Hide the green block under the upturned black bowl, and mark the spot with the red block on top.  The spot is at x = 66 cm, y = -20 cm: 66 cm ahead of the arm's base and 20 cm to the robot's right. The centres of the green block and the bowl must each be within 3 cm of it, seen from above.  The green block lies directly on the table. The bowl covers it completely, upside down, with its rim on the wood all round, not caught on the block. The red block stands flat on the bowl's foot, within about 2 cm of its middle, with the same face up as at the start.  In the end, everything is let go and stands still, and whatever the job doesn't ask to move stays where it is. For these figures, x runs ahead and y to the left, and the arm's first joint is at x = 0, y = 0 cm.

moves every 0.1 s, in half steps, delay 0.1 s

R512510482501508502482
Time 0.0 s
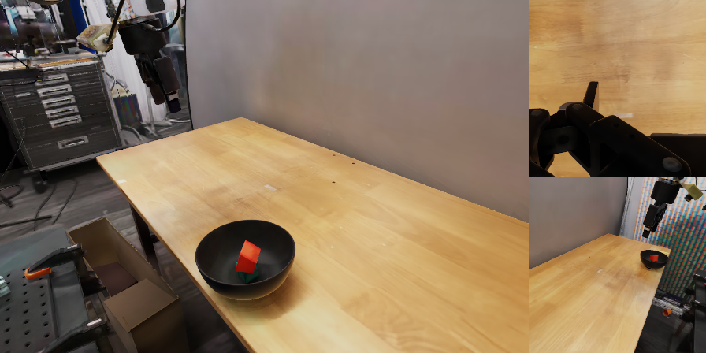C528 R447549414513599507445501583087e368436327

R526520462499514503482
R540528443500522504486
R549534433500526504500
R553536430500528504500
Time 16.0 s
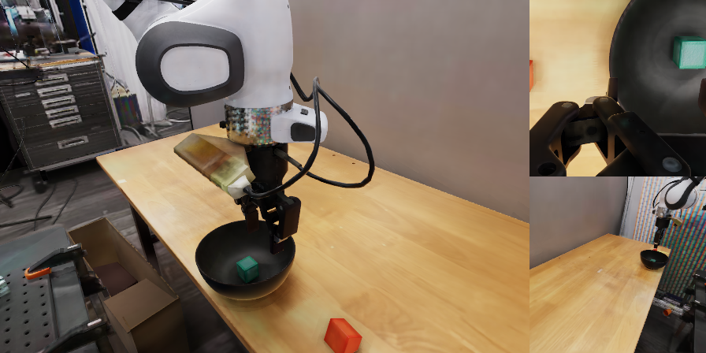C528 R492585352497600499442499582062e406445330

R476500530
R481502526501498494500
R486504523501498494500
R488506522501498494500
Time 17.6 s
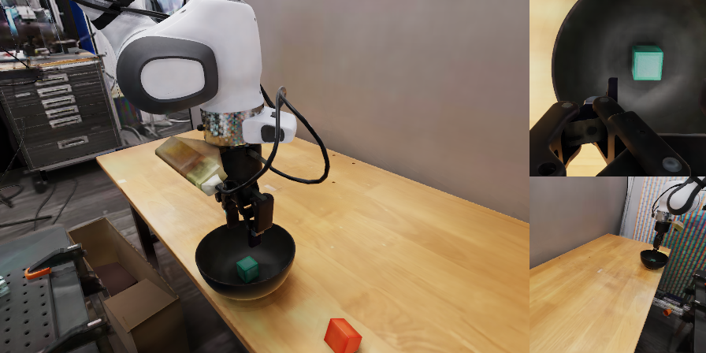C528 R484588360499600500441500581062e403444331

hold
hold
hold
hold
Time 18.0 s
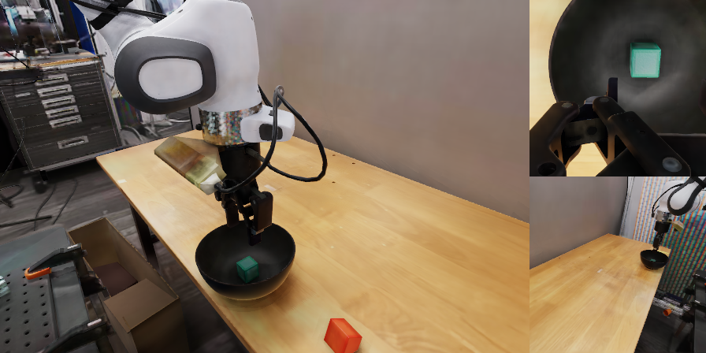C528 R484588360500600500441500580062e403444331

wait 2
R501524497
R501546497500498500500
R501566497
R503576498501496502500
R506576498
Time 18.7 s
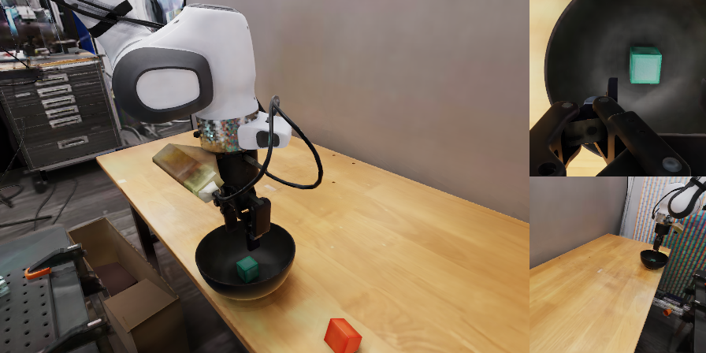C528 R483592360501600500440500580062e405445332

R511558498
R512548497
R515540497
R517538496
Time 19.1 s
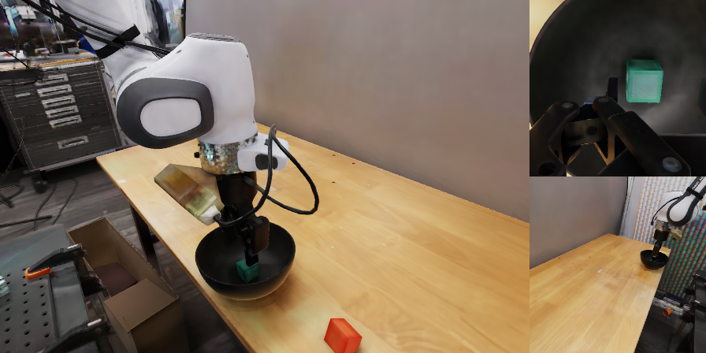C528 R482599361500600501439500579062e410447333

R517538496
R518538495
R519536497
R519532497
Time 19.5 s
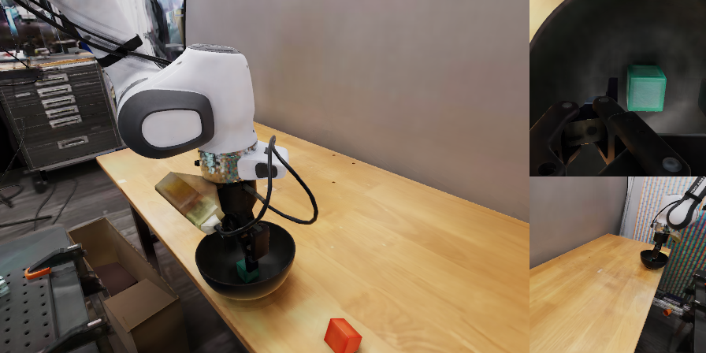C528 R482602360500600501439500579062e412449333

R518526498
R518524498
R518522498
R518520498
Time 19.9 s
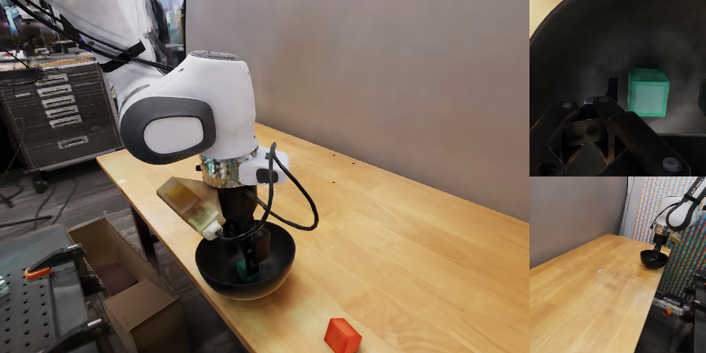C528 R482604360500600501439499579062e414450334

R518520498
R518520498
R518520498
R516518499
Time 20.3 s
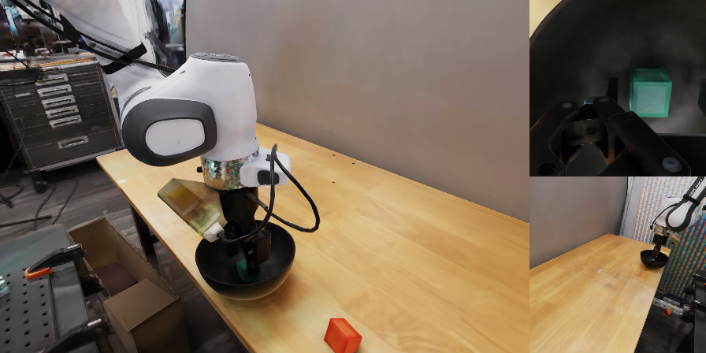C528 R482605360500600501439499579062e415450334

R510514501498500501460
R507508503498500501460
R504504502497500499460
R502502503498500501460
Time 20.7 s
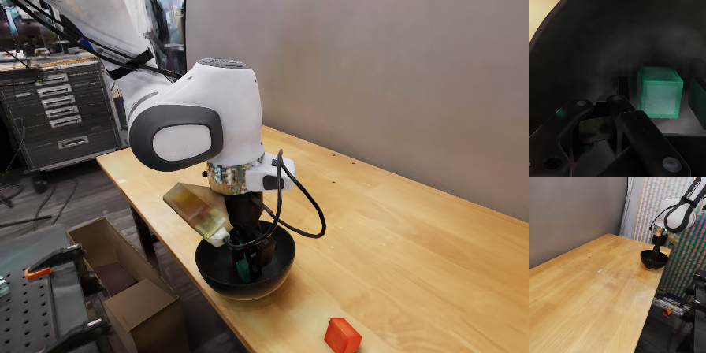C528 R484606360500600500439500579044e417452334

R501502502500500500461
R500500500500500500471
R499502498500500500472
R499502498500500500472
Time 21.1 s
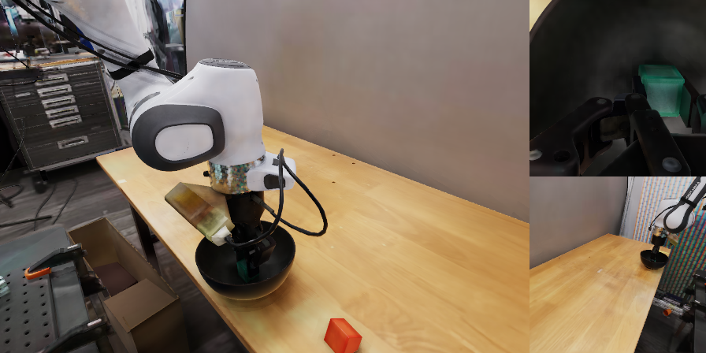C528 R484607360500600500439500579028e417452335

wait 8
R497474499
R497448499
R497418499
R494392499500502500490
R497376499499504503490
R500372500500506504490
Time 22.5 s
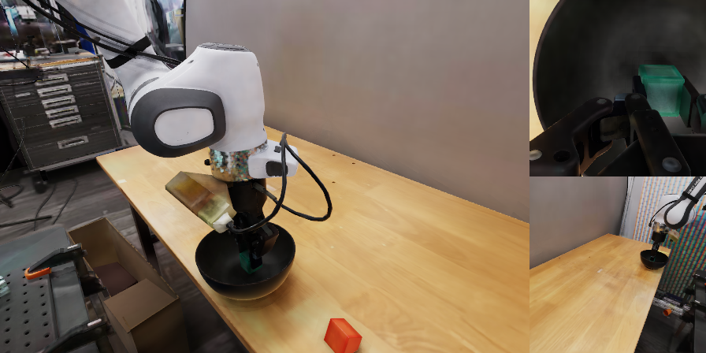C528 R486600360501600499439501579028e413449334

R522392505502506503490
R543412508
R564444511
R578468510502504506490
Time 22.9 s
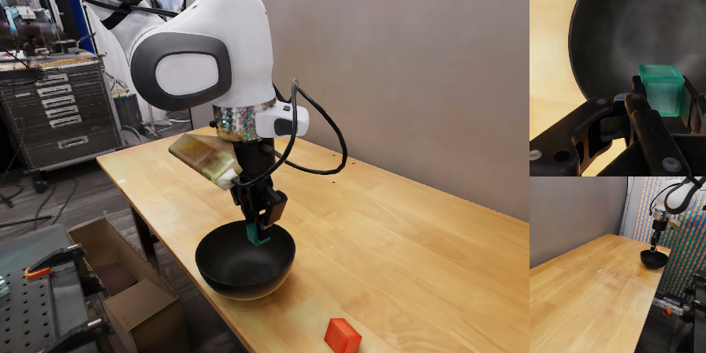C528 R490587360502600499441502581028e405445332

R587488510502504506490
R595504510502504506490
R600512512502504506490
R600514512502504506490
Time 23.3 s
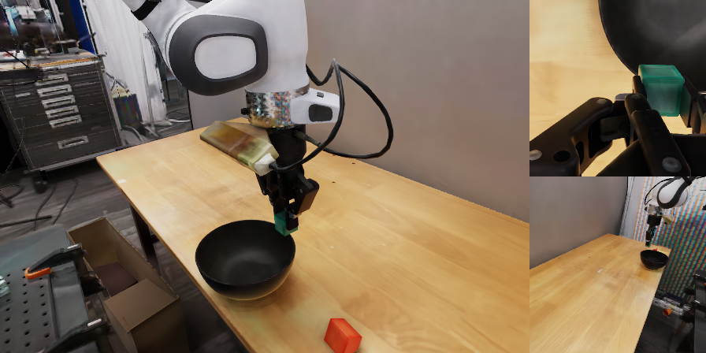C528 R502583361503600499443502582028e410447333

R603514512502504506490
R603514512502504506490
R601518513502504506490
R600524512502504506490
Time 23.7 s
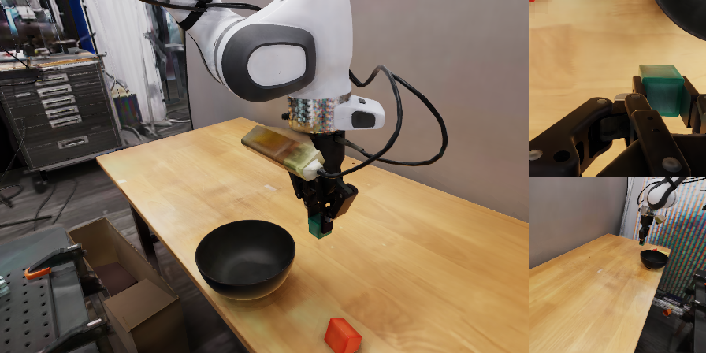C528 R518587362502600499445502583028e422456335

R594536513502504506490
R591544513503504505490
R574554512503504505490
R556556509503504505490
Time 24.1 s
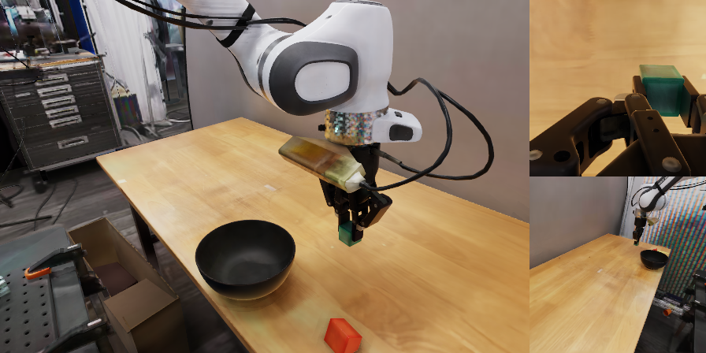C528 R530593363502600499446502584028e431466336

R541550509503504505490
R529528508
R522516508
R514510507
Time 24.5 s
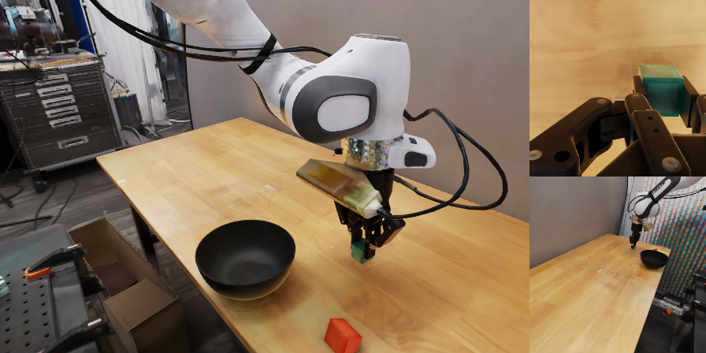C528 R535603364501600499447501585028e437474337

R510508505
R508508505
R508508505
R508506505
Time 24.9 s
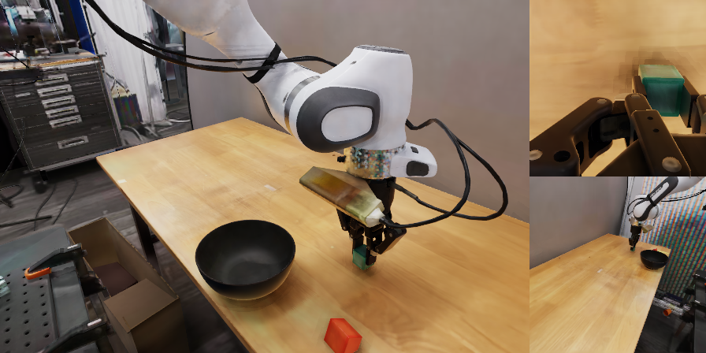C528 R536606364500600499447501585028e439477338

R509504506
R510500505
R512498507
R510498505
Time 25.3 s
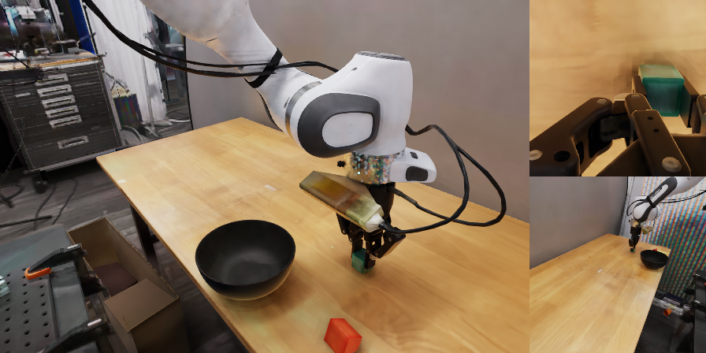C528 R536608364500600499447501585028e440478338

R510500505
R509500506
R509502506
R509502506
R509502506
R509502506502502499527
R509502506502502499527
R508502505503502501527
R506498506503500501519
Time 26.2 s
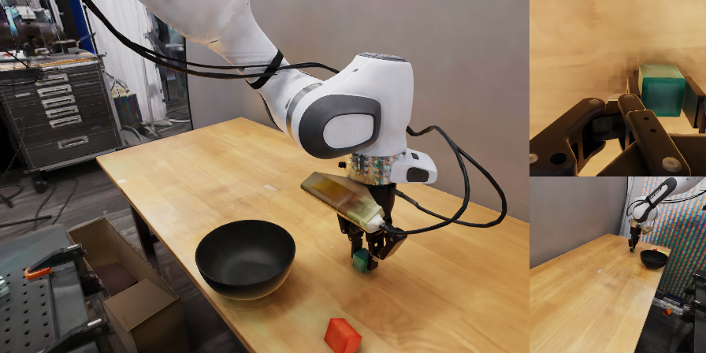C528 R536609364500600499447501585040e440479338

R505492504503500501510
R502488503
R498490504
R494492502
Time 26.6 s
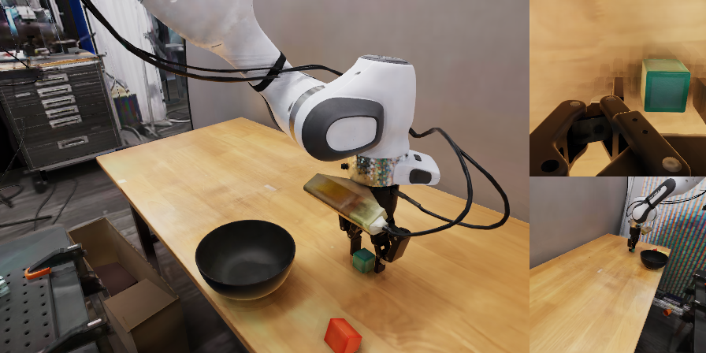C528 R538609364500600499448501585055e441480338

R493494500
R493494500
R493494500
R492496498
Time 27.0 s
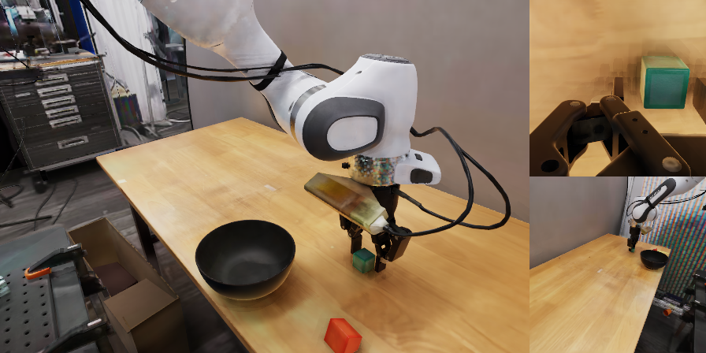C528 R538609364500600500448500585055e441480337

R492496498
R493494497
R494494499
R494496499
R497498499
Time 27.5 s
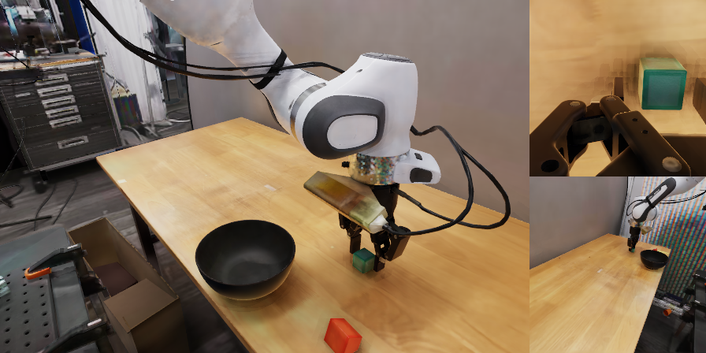C528 R538608364500600500448500585055e441480337

R496500498
R496502498
R496502498
hold
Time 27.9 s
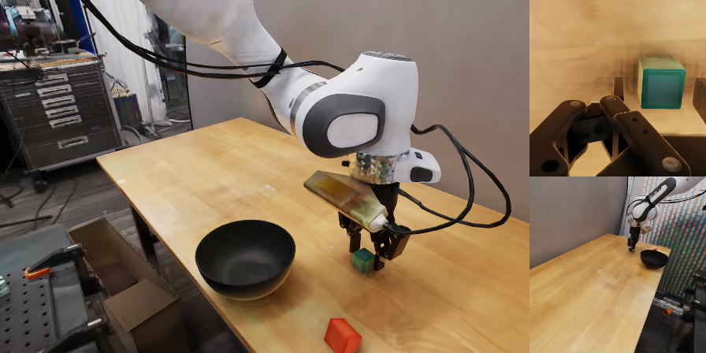C528 R537608364499600500448500585055e441480337

hold
hold
hold
hold
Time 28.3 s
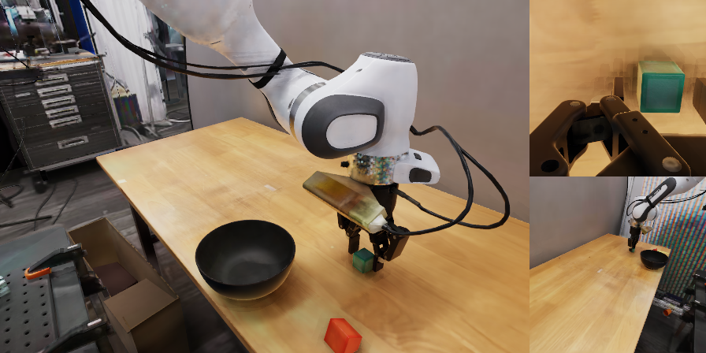C528 R537608364499600500448499585055e440479337

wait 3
R503478501
R503454501
R500428500
R493412497501500502500
R480408491505500504500
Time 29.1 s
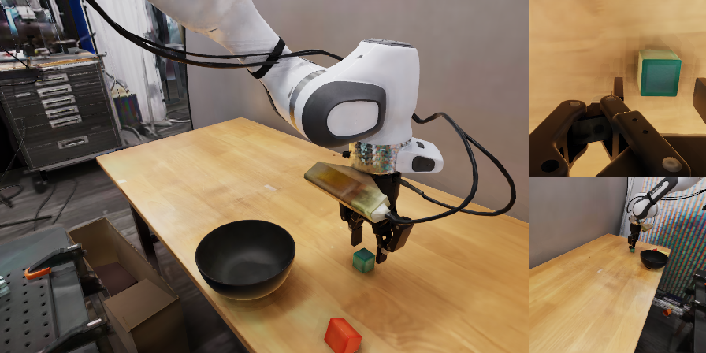C528 R538602364500600500448500585055e439476337

R469410485507500507500
R452424476508500509485
R437436469508500509485
R424452463508500509489
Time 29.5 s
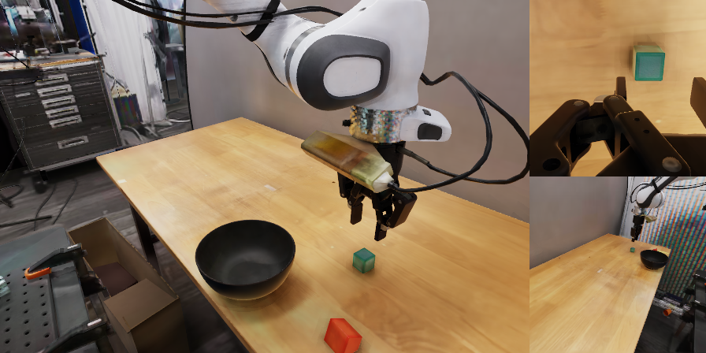C528 R535589362499600504448496585046e434468334

R416464461508500509500
R411476458510500508500
R411482458509500506500
R412488456509500506500
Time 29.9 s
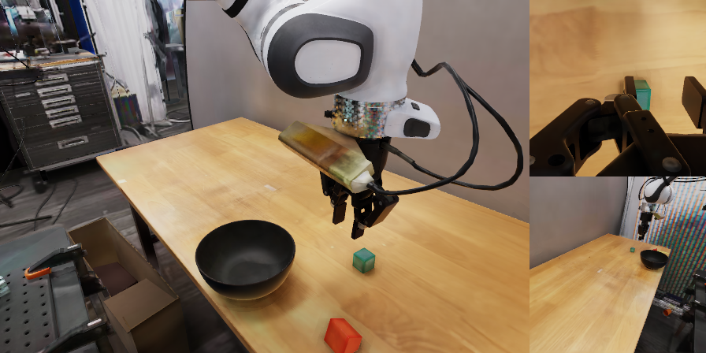C528 R524584356494599508448490585040e427460329

R416492459509500503500
R419496459510500501500
R424500459510500501500
R447498473506500498500
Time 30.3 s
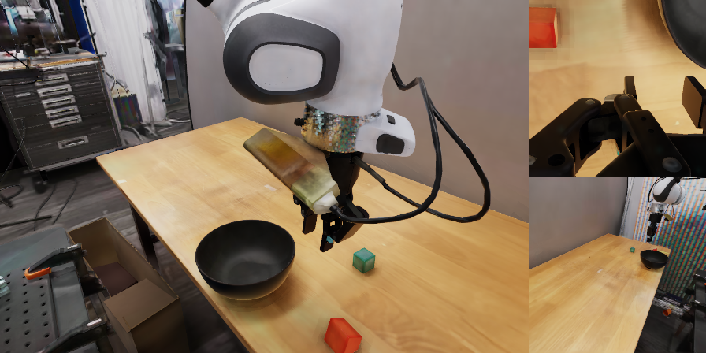C528 R511584349489599513449483584040e420453326

R454500477506500498500
R462500482
R465502482505500497500
R477502486
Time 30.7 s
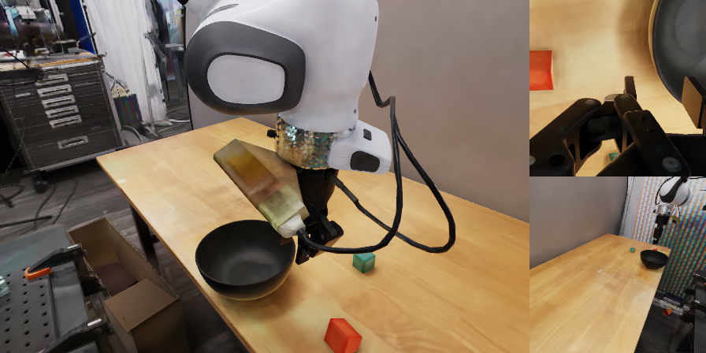C528 R503585344488598516449480584040e416450323

R482504490503500498500
R488506493
R493508497
R496510498502500496500
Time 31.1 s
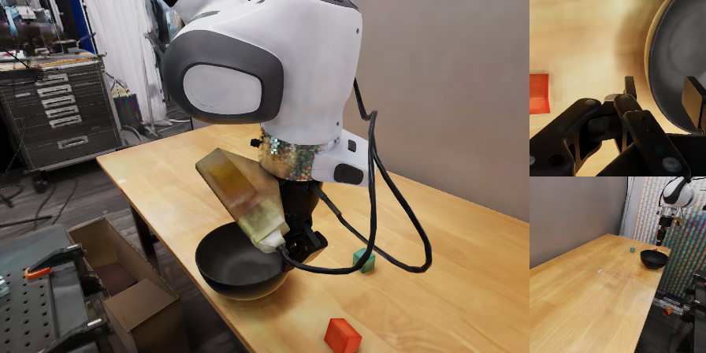C528 R498586342486597518449478583040e413448323

R498508497
R498508497503502498500
R500506496
R503504498
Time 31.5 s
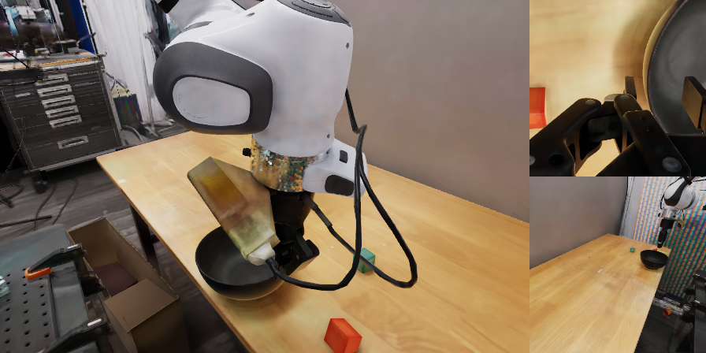C528 R495588342486597519449477583040e413448322

R507500500
R511498502
R515496505
R515496505
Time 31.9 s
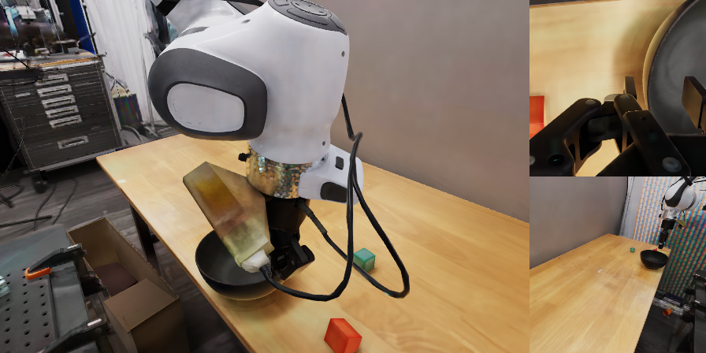C528 R494589341485597519450476583040e413448322

R517496504
R513496501
R510498501
R506498501
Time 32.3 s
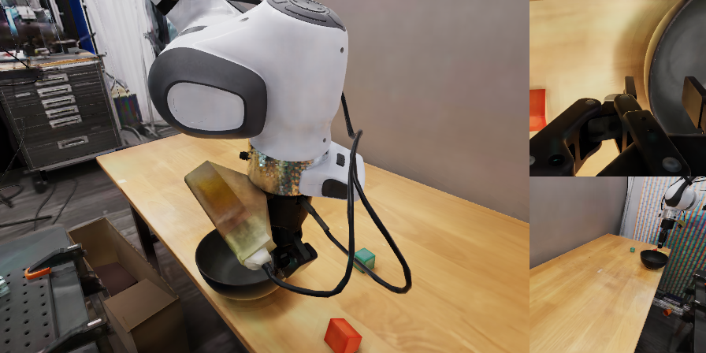C528 R495589341487597519449477583040e413448322

R503500501
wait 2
R500522504
R498538508
R495550510
R493558512
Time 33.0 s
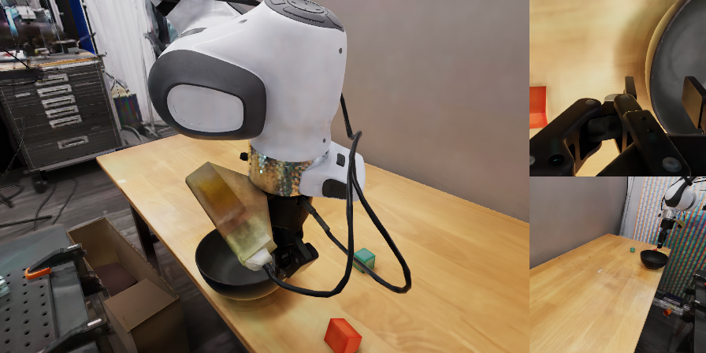C528 R495590342488597520449477583040e414449322

R495556510
R497550509
R498542508
R498536508
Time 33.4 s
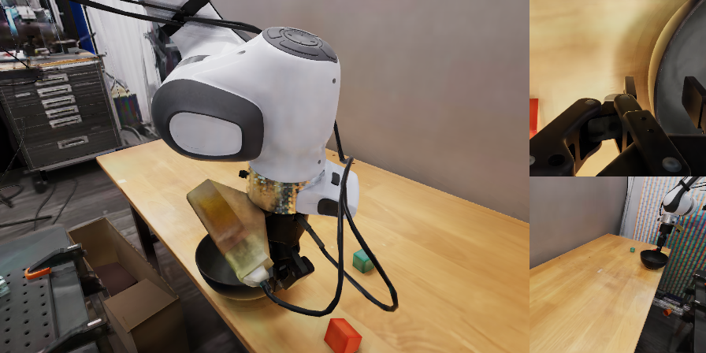C528 R494596343488597520450477583040e417451322

R498532508
R498530508
R499526506
R499524506
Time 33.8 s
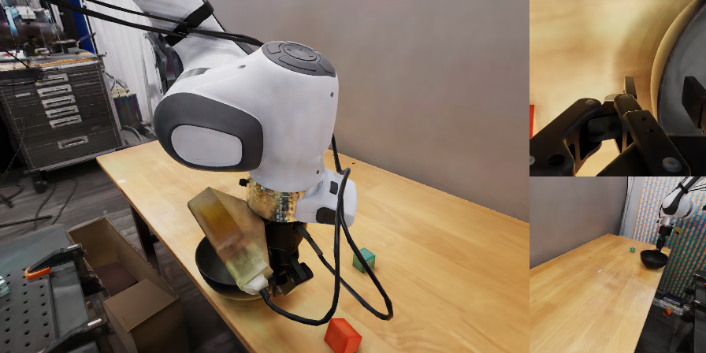C528 R494598343488597520450477583040e419452322

R499522506
R499520506
R499518506
R499518506
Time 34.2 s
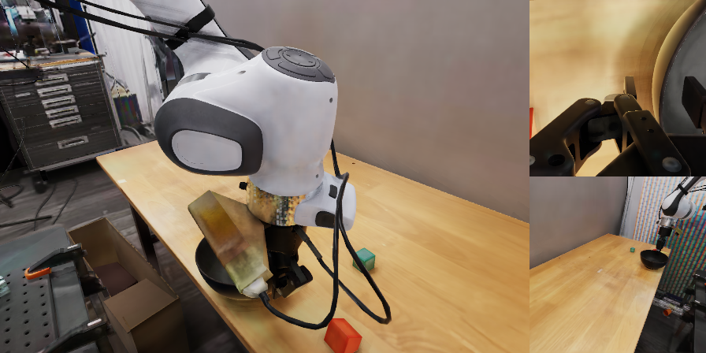C528 R494600343488597520450477583040e419453322

R499518506
R499516506
R499512503500498500460
R503506501500498500460
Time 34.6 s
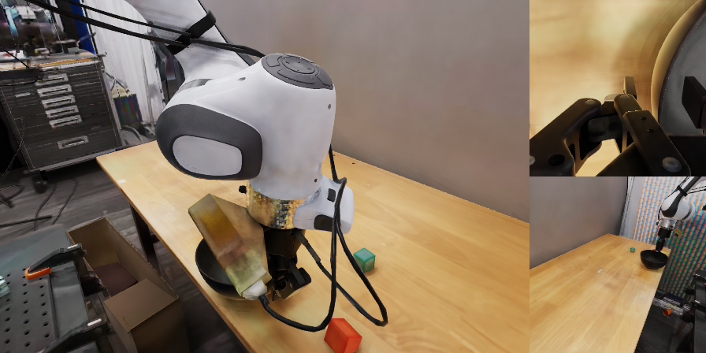C528 R494601344487597520450477583040e420453322

R503500498500500500463
R504498495500500500473
R505498497500500500483
R503498498500500500493
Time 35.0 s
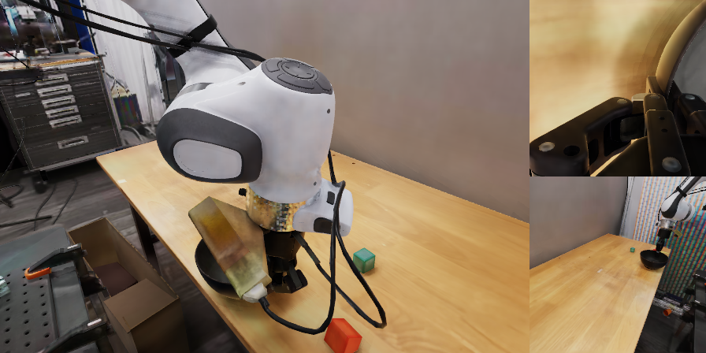C528 R493602344487597520449477583007e421454322

R502498499500500500495
R503498501500500500495
R501498502500500500495
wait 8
R499474498496500498495
R501448497492500495495
R506422494480500487495
